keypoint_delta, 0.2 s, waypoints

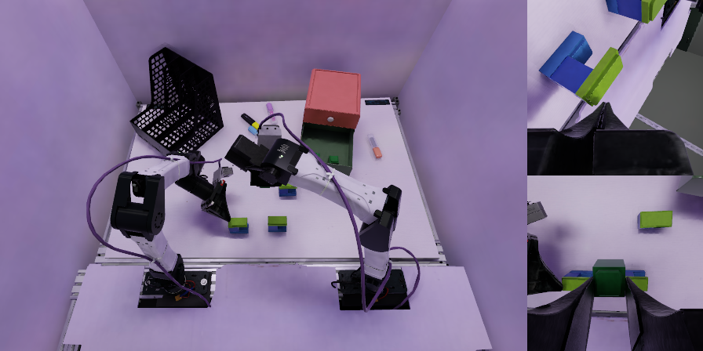R -14 712 428, -5 77 64, 100 6 0, 31. L -135 863 371, 77 57 -27, 55 -82 -18, 0. Camera 952, -2 86 52, 100 2 0

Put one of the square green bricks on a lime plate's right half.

R464526472526505500500499498 L500500500500500500500500500
